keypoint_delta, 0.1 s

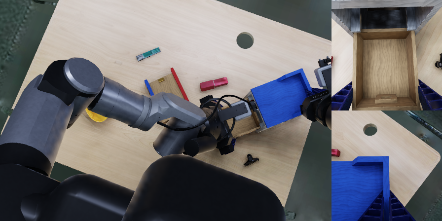R 358 1084 228, -21 81 55, 93 0 36, 9. L 168 1181 158, 52 83 18, 35 -2 -94, 88. Camera 1226, 0 99 16, 100 0 0

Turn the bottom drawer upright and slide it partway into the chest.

R500500500509500503491500497 L501500502485501539513499463
